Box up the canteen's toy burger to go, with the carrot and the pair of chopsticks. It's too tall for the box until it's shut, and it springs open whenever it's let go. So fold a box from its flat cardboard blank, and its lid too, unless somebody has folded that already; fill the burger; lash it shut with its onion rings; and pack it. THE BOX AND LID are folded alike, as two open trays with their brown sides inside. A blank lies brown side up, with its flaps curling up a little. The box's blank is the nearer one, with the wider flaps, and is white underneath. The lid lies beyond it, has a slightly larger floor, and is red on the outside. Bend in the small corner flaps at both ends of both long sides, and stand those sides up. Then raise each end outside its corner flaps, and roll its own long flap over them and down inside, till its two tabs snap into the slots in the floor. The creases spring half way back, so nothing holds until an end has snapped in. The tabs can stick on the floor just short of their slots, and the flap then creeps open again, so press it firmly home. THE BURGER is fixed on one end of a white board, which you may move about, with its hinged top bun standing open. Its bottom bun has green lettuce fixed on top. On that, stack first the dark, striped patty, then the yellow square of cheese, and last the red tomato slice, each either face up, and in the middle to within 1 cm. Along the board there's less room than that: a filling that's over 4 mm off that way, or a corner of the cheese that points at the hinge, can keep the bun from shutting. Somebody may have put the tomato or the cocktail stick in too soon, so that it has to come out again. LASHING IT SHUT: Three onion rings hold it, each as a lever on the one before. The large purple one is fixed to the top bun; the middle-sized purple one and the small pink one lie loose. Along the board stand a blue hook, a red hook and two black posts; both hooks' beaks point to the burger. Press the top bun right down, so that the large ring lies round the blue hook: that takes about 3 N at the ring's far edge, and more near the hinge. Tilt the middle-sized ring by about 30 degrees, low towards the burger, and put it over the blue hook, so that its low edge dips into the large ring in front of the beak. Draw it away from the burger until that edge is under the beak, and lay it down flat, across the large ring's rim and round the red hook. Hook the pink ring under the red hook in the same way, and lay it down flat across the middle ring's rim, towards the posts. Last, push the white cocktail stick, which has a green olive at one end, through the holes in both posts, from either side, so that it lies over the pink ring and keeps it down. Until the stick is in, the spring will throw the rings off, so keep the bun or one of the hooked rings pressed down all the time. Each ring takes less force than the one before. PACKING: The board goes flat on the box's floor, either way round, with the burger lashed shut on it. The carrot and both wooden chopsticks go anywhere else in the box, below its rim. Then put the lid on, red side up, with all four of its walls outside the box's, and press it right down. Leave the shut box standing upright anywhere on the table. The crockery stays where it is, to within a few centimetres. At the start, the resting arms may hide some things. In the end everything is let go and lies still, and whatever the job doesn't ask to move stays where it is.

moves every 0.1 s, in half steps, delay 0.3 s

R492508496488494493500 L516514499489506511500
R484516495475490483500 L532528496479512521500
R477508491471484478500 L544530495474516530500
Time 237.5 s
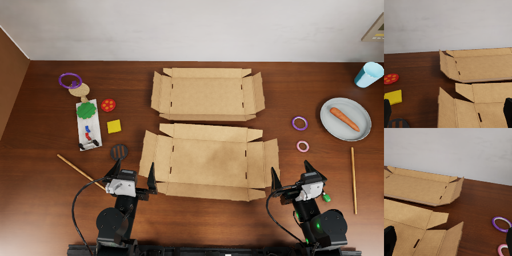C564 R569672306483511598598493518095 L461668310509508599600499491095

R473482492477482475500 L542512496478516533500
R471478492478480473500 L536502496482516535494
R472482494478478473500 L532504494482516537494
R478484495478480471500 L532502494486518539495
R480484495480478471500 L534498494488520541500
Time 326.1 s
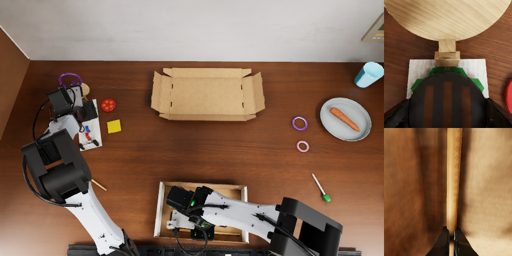C564 R509715259500597475507525596006 L395710375480575563596500529063

L502504496
hold
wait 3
R500500498498500500514 L500500500500502502517
R500500498500500500508 L500500500500502502517
L500500500500502502510
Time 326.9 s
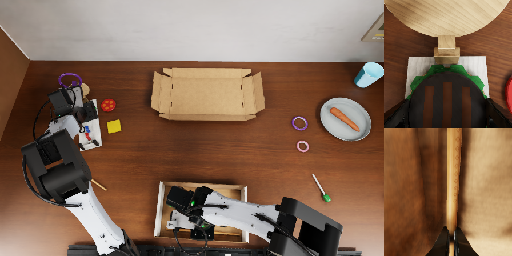C564 R509715259500597475507525596006 L395711375481575563596500529063

R502504508
R502504508
R502502506
R502502506
R503474514
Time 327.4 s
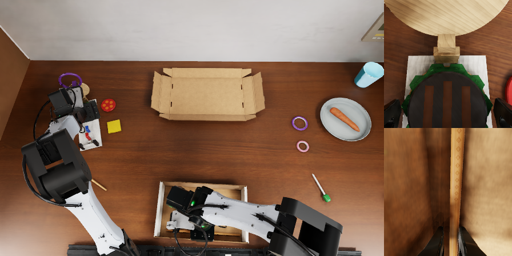C564 R509715258499596472507528596014 L395711375481575563596500529079

R503444520
R497438524
R476412535505500512500 L502478494
R470388542505500516500 L503458490
R473370548507500518500 L517442479
R471366550509500520500 L528418472
R474400538507498520500 L544414465508500504500
R478434527507498518500 L556426461510500503500
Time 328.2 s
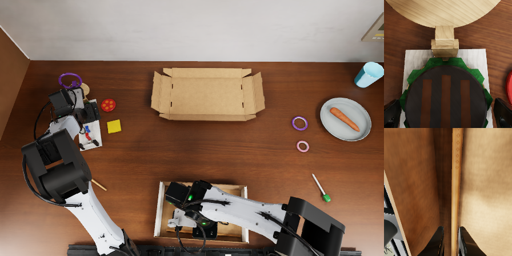C564 R513706260508595471510528595014 L396713373482577561596500528079

R487456517505498514500 L542450472508498502500
R489460515505500512500 L542466470506496502494
R487460515505500514500 L546468463508494502494
R487460515505500514500 L548466461508494500500
R489464513505500512500 L550462461510496499494
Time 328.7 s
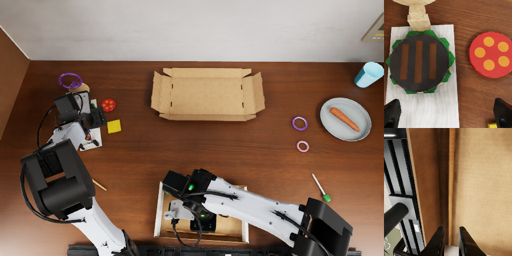C564 R510696263505596472508527596014 L406706365483577561597501526078

R492476506502500508500 L548462461510494499494
R496490502 L546468461508494500500
L529468480508494500500
L521468485508494502500
L517470485508492502500
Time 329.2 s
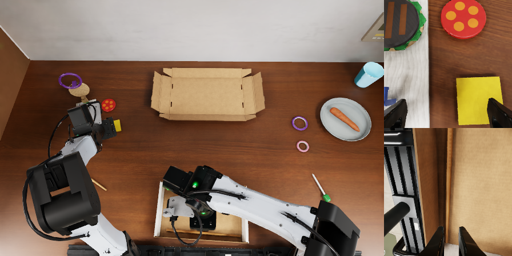C564 R509691265500597475506525597014 L417707355483578561597502525068

L521470483508494500495
L517468489510494499500
L514468493510494499500
L512470493508494500500
L510470493508494500500
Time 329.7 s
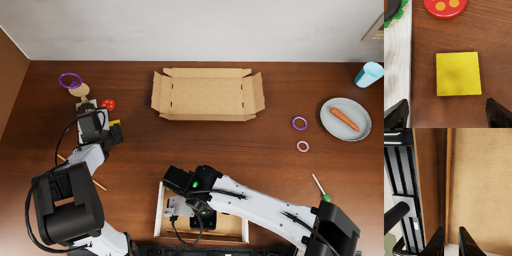C564 R509691266500597475506525597014 L423707349483578561597502525065

L510470495508494500500
L510472495510494499500
L506470500510494499500
L502472500508494500500
L498470504508494500500
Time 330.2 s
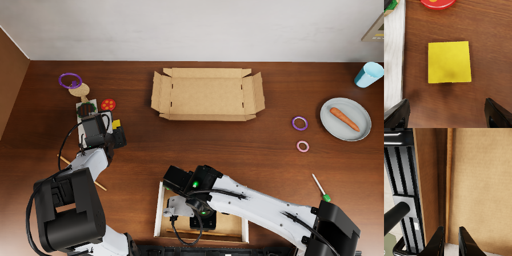C564 R509691266500597475506525597014 L427707347483578561597502525064

L498472504508496500500
L498472504508496500500
L498472504508496500500
L498476506506496500500
L500488502
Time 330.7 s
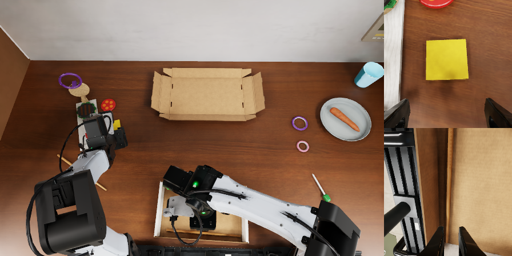C564 R509691265500597475506525596014 L427706346482577562597502525064

hold
hold
hold
hold
L493514526500498500500
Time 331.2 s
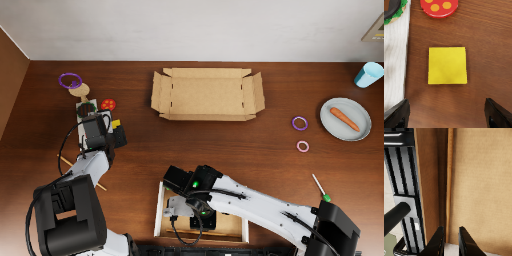C564 R509691265500597475506525596014 L427703347481575563596501527064

L489526545500496500500
L487530549
L487534545500494500500
L487530545
L487528545
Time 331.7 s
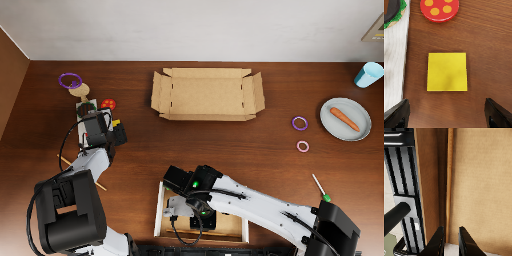C564 R509691265500597475506525596014 L426706351481575563596501528064

L486528539500496500500
L488524533
L492518527
L495520518
L495524516
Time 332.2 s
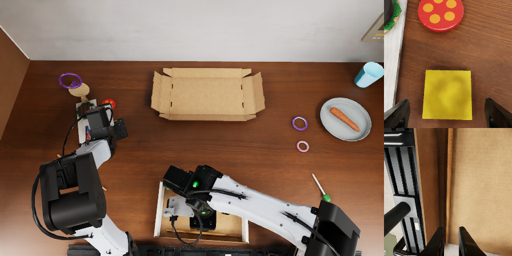C564 R509691265500597474506525596014 L424709356479575563595501531064

L497530512
L497534510
L498532508
L498528506
L498524504
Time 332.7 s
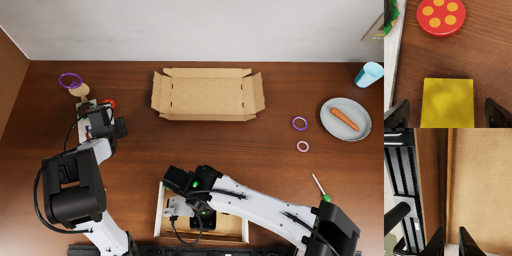C564 R509691265500597474506525596014 L424711358478574563595501531064

L498522504
L498522504
L498522504
L498522504
L498518502
L498506506
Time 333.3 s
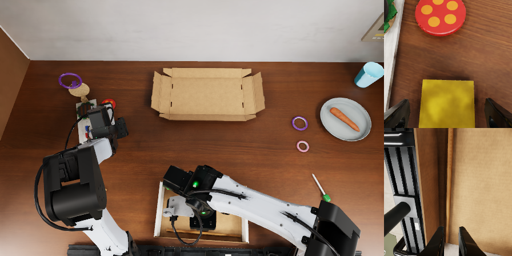C564 R509691265500597474506525596014 L424712359478574563595501531064

L498504504
hold
hold
hold
L500504498
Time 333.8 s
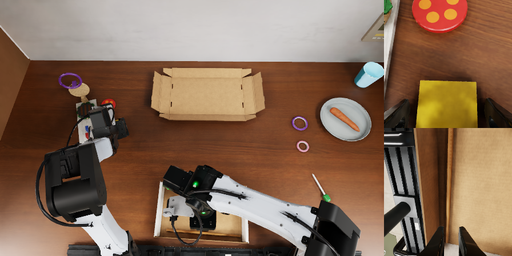C564 R509691265500597474506525596014 L424715359478575563595501531064

hold
L500502498
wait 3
L500502498498498500494
L500502498498500500494
L500502496498500500488
L500502496498498500488
L500502496498498500488
L500502496498500500488
L498502496500500500488
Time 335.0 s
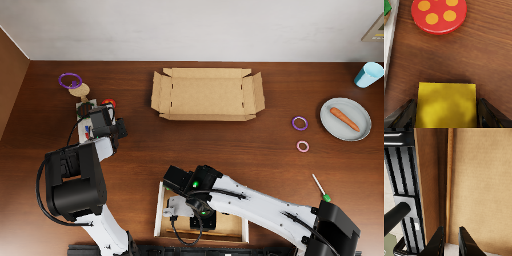C564 R509691265500597474506525596014 L424715360479575563595501531051

L500502496500500500494
L500502496500500500494
L502464492500500500494
L501426486500502500504
L498398492
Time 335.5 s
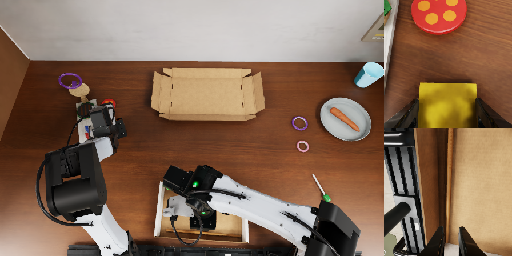C564 R509691265500597474506525596014 L424715360478575563595501531048

L491378515512504501500
L475382550520504503500
L460398568522504505500
L444428575518504503500
L438456576512506501500
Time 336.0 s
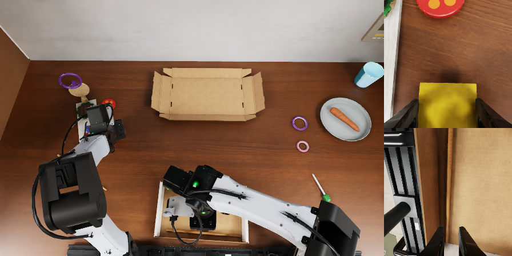C564 R509691265500597474506525596014 L425708354480581556595502531048

L446482565508508500500
L443492547508510500500
L440490533508510500500
L445486525508508500500
L455488517510508499500
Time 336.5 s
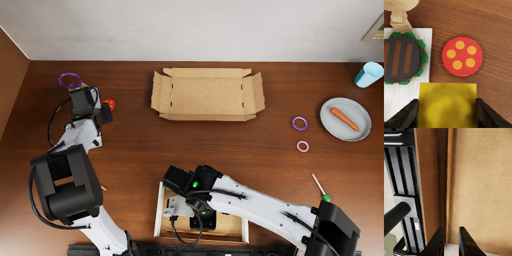C564 R509691265500597474506525596014 L414701367478577559595502532048

L465486514510510499500
L469486512510510501500
L469482514512508501500
L473478516512508501500
L477478517512508501500
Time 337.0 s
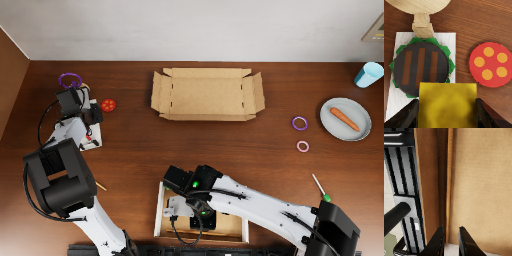C564 R509691265500597474506525596014 L404704367479578558595501532048

L477478517512506501500
L477478517512506501500
L475478517512506501500
L477476519512506503500
L483472519512506503500
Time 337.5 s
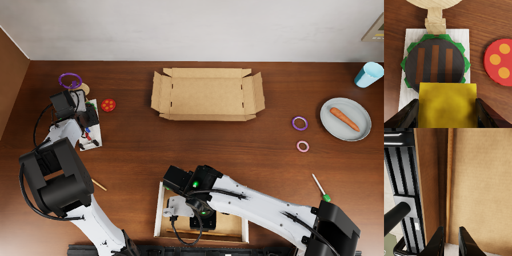C564 R509691265500597474506525596014 L401706366480579559595501531048

L489470521512506503500
L489470521512506501500
L489470521512506501500
L489470521512506501500
L493476516510504501500
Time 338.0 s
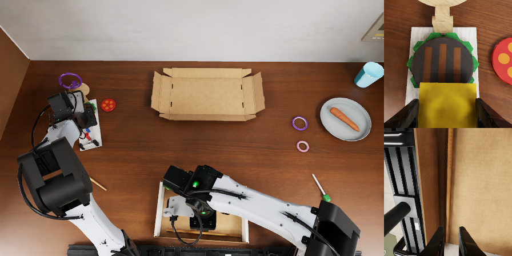C564 R509691265500597474506525596014 L399707365480579558595501531048

L499486510506504502500
L500492504
L500494502
L498494502
L498494500
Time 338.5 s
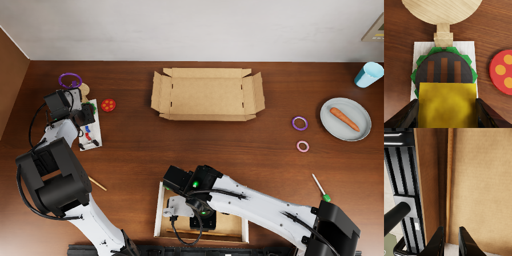C564 R509691265500597474506525596014 L398704368481576563596500528048

L498494500
L498496500
L498496500
L498496500
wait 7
L493504514
L490508527
L489514525
L495538516494498496500
L499550512492498494500
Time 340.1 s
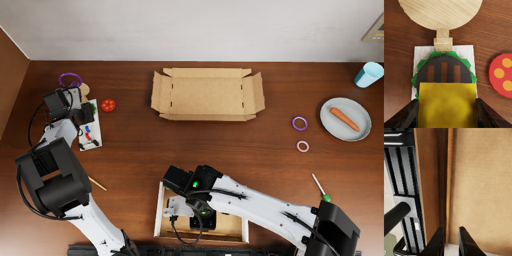C564 R509691265500597474506525596014 L397702370481574564596501528048

L499546512492498494500
L499542512492498496500
L502536506492500496500
L506542500492500494500
L510550495490498495500
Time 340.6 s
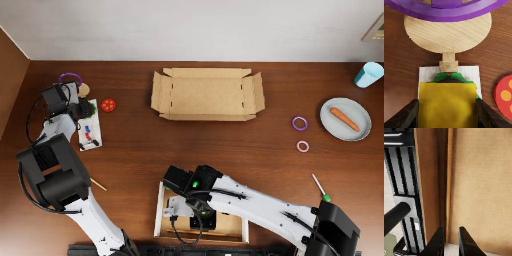C564 R509691265500597474506525596014 L394702375480572566596501528048

L510554495492498494500
L508550496492498494500
L510544495492500496500
L510540493492500496500
L510538493492500496500
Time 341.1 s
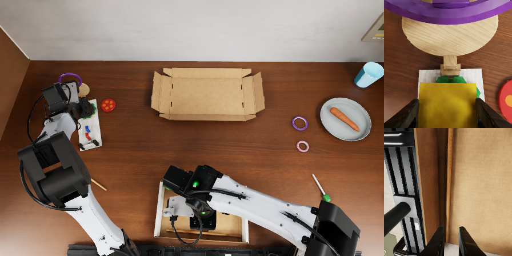C564 R509691265500597474506525596014 L393704376480573566596501528048

L510538493492498496500
L510538493492498496500
L508532494494498496500
L506522494
L506512496
